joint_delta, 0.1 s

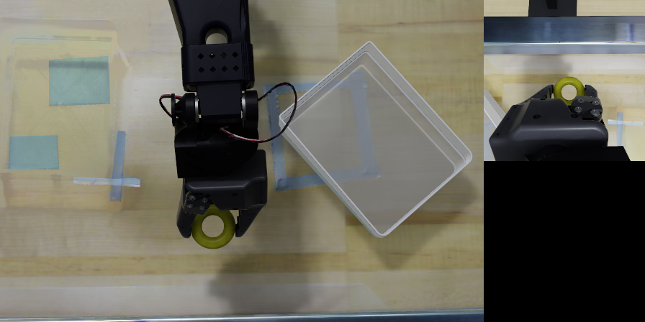R joints -4 14 -9 57 -90, 294 17 90, 48 3 -88, 4 -100 -1, 38. Camera 369 42 810, -19 -1 -98, -3 100 -1

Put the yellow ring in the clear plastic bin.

R440469544491499483
